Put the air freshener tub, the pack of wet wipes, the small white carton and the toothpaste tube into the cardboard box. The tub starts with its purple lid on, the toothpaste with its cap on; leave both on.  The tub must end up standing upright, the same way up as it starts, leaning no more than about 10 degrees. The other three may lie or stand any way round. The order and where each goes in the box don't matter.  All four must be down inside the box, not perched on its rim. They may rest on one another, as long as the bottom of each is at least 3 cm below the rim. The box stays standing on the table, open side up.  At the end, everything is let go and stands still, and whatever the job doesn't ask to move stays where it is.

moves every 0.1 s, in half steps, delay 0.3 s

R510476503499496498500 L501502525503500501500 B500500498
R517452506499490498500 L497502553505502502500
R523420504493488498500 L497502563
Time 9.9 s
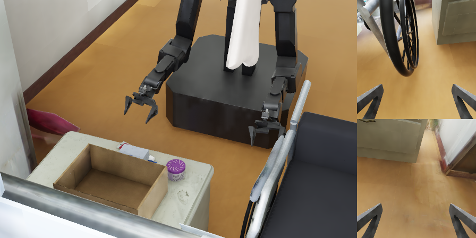C538 R452863717459553425409482537099e491840829 L584860666477550417407513534099e631840776

R518416512496488500500 L494504562503504503500
R519420516496486500500 L491500559504504505500
R507444512494492502500 L490496540
R508444514496494501500 L489498543
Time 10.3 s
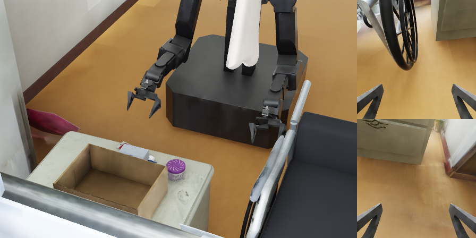C538 R456855717466555424406485531099e490839829 L585861673477553418407513535099e633840781

R517440517499490498500 L489500549503502503500
R518418514494486500500 L490504562506504504500
R504440511494492502500 L489504545505502502500
R505438509494492502500 L488500541503502503500
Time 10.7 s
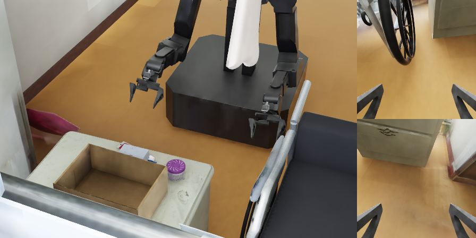C538 R461844719472555421404487525099e488838831 L585860680475553419408512536099e635841787

R516432509497488499500 L483496550502504506500
R516408507494488502500 L488502563506504504500
R505426502491494504500 L490504547505504502500
R509428501491492504500 L486498542
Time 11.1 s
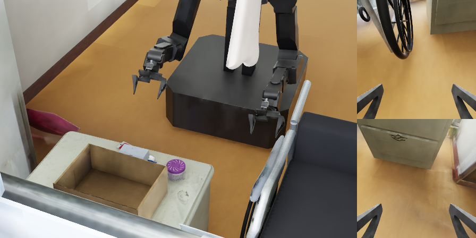C538 R465835722480557420402490517099e485837832 L585861688474555421408511537099e636840793

R516430509497488499500 L486496548502502506500
R516406507492488501500 L489504565506504504500
R505426502491492504500 L489502545505502502500
R510434505493492503500 L490498540503502503500
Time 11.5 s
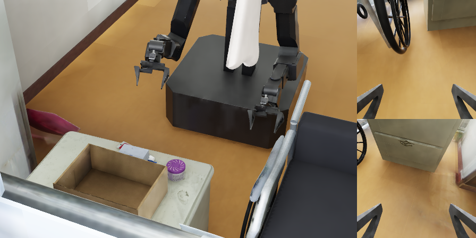C538 R469824723487557419401492510099e482836830 L585861695473557422408509538099e637840799

R516432509497488499500 L486494548502504506500
R518406508492488501500 L489502564506504504500
R506428504491494505500e448470488 L490504547
R513434506493492503500e441464493 L488496541
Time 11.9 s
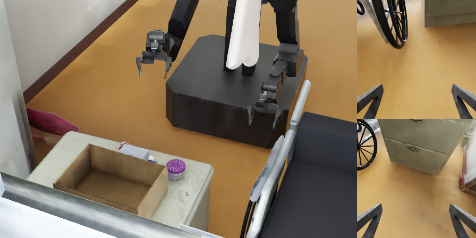C538 R472813724494557418400494503099e478834827 L585862703472559424408508540099e638839806

R524436512499484503500 L490496547501502504500
R526412507493484503500 L490502562506504504500
R517436504493490503500e446458487 L489502545506502504500
R516440507493492503500e433448494 L490496540
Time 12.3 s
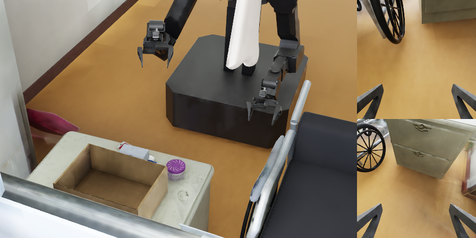C538 R476800726501556417400496496099e468828822 L585862712471560426409506541099e640837813

R521440515500488504500 L489494549501502504500
R530414510494484502500 L490500564506504504500
R521438505493488503500e450448483 L491500544505504502500
R517442506494492502500e443438490 L491494538
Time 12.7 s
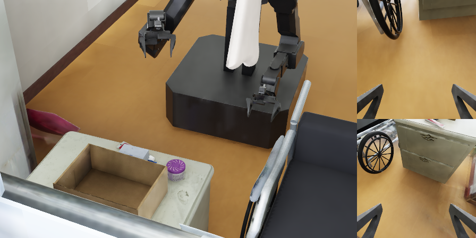C538 R478790727506555417400497491099e460822819 L585863718470561427409505541099e641835819

R519444516501488504500 L490494547504502505500
R530414510492484501500 L490500564507502506500
R520442507494490500500e454438488 L491498544504502505500
R514452509496492506500e454434497 L490496536
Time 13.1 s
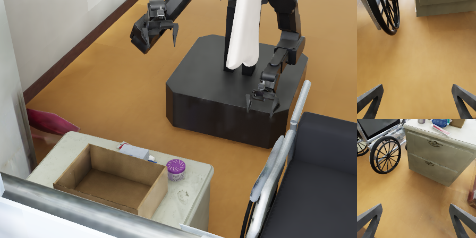C538 R482779728513555417401499483099e451812814 L585863725469563429410504543099e642832825

R516456513500490504500 L492494529501500504500
R521442509494490502500 L491498538
R518454508496492501500e469442491 L491498533503502503500
R516464509499492503500e467440502 L491496527
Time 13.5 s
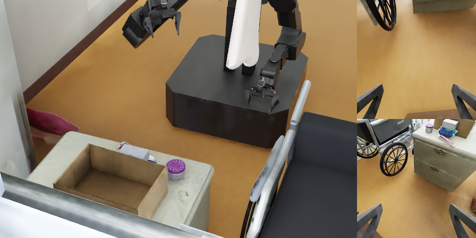C538 R486768729520553418403500476099e444802810 L585864732468564430410502544099e643829831

R502480510500498504500 L492494518
R507482506496496501500 L492494514
R511484506e477456513 L493494509
R511478506e470442516 L493496509
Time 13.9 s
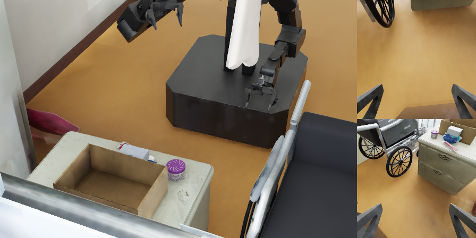C538 R489760730524553418404500472099e439792807 L585864736467565431410501544099e644827834

R500480511499498509500 L493496509
R509484507499494503500 L493496509
R510484505e483460511 L495498508e506498500
R508486503e479450519 L498498505e507498497
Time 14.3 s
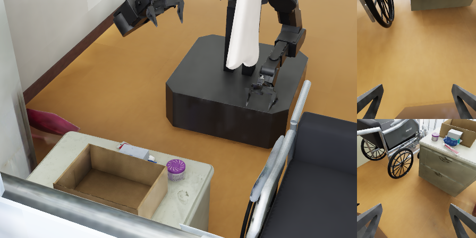C538 R490757731525552418404501471099e436785809 L584864737467565431410501544099e644827834

R497492508500500506500
R502498506
R506498504 L504502499
R504496505 L504502499
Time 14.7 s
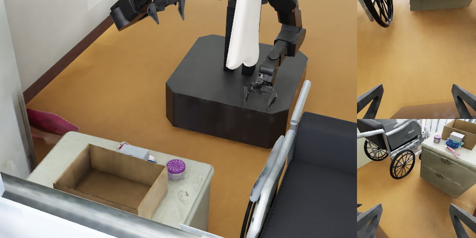C538 R491754731527552419405500469099e433779810 L583863738466565432410500544099e644827835

R504496505
R503498503
hold
hold
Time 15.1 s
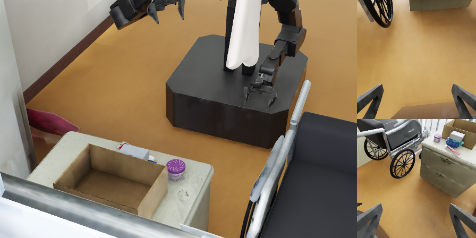C538 R491754731527552419405501468099e433778810 L583863738466565431410500544099e644827834

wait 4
B505500500
B510500500
B515500500
B519500500
B520500500
B521500500
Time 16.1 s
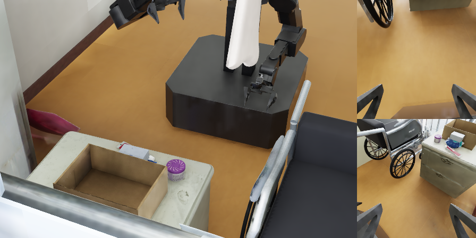C538 R491754731527552419405500468099e432778810 L583863737466565432410500545099e644827834

B521500500
B521500500
B521500500
B520500500
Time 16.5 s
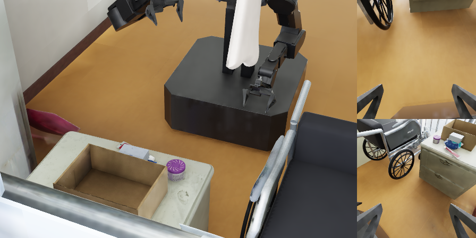C538 R489754726527552419405500468099e431778805 L581863733466565432410500545099e642827829

B520500500
B520500500
B520500500
B520500500
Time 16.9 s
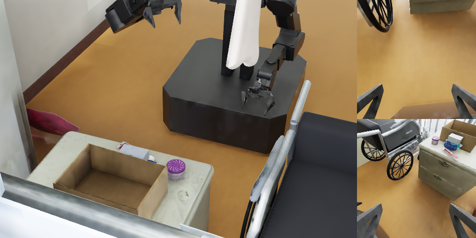C538 R488754722527552419405500468099e429778801 L580863728466565432410500545099e641827825

B521500500
B521500500
B521500500
B521500500
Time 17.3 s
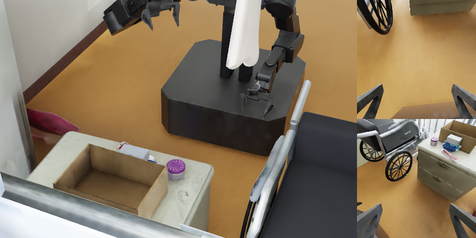C538 R486754717527552419405500468099e427778796 L578863724466565432410500545099e639827820

B520500500
B520500500
B520500500
B520500500
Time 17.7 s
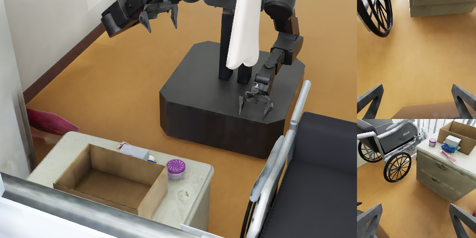C538 R484754713527552419405500468099e425778792 L576863719466565432410500545099e637827815

B520500500
B521500500
B521500500
B521500500
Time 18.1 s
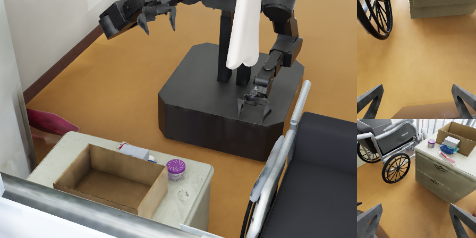C538 R482754708527552419405500468099e424778787 L574863714466565432410500545099e635827811

B521500500
B520500500
B520500500
B520500500
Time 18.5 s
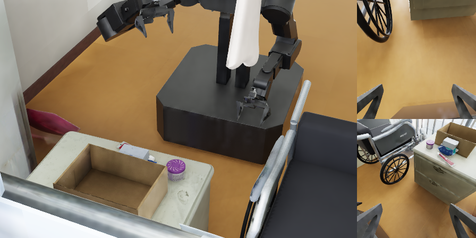C538 R481754703527552419405500468099e422778782 L572863710466565432410500545099e633827806

B520500500
B520500500
B520500500
B521500500
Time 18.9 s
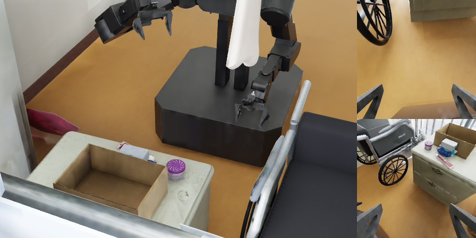C538 R479754699527552419405500468099e420778778 L571863705466565432410500545099e632827802

B521500500
B521500500
B521500500
B520500500
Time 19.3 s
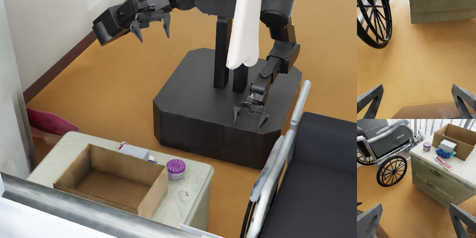C538 R477754694527552419405500468099e418778773 L569863701466565432410500545099e630827797

B520500500
B520500500
B520500500
B520500500
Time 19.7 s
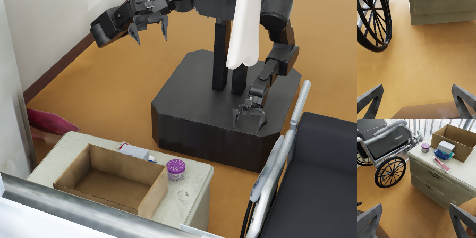C538 R475754690527552419405500468099e416778769 L567863696466565432410500545099e628827792

B521500500
B521500500
B521500500
B521500500
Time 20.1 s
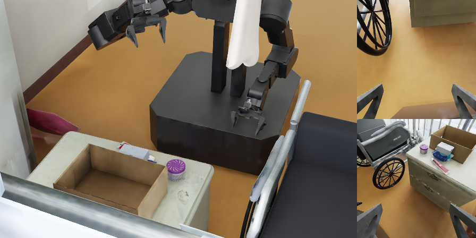C538 R473754685527552419405500468099e415778764 L565863691466565432410500545099e626827788

B520500500
B520500500
B520500500
B520500500
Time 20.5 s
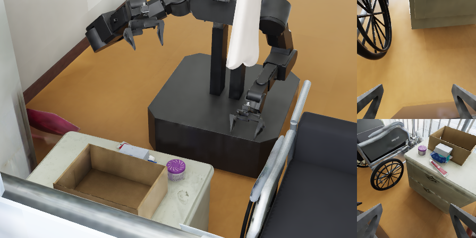C538 R472754680527552419405500468099e413778759 L563863687466565432410500545099e624827783

B520500500
B520500500
B521500500
B521500500
